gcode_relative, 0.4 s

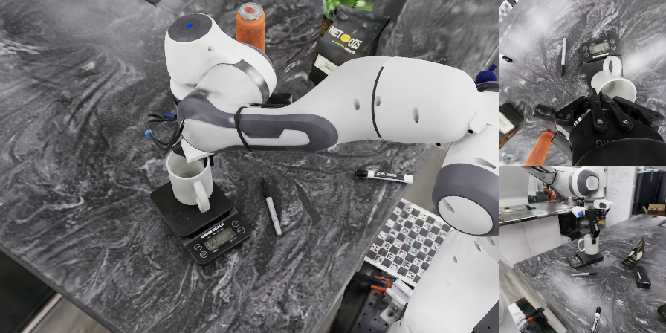R 505 -16 131, -2 -2 -100, 60 80 -3, 7. Camera 60 600 1186, 28 -50 -82, -87 -50 0

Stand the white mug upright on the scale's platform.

G91 G1 X-1.5 Y0.6 Z-0.3 A0.1 B-0.2 C0.2 S0.0
